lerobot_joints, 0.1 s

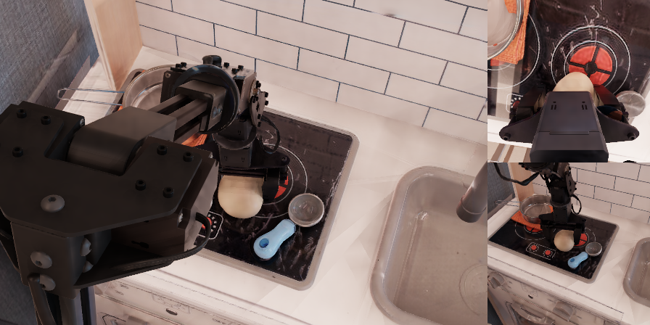R joints 6 19 24 -2 46 -10, 303 27 28, 2 -1 -100, 28 -96 2, 55. Camera -10 -108 606, 50 20 -84, 38 -93 0
{"j1.pos": 5.7, "j2.pos": 18.7, "j3.pos": 23.8, "j4.pos": -2.0, "j5.pos": 45.9, "j6.pos": -10.2, "grip.pos": 99}

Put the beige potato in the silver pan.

{"j1.pos": 5.8, "j2.pos": 19.7, "j3.pos": 23.3, "j4.pos": -2.1, "j5.pos": 46.9, "j6.pos": -10.0, "grip.pos": 100}
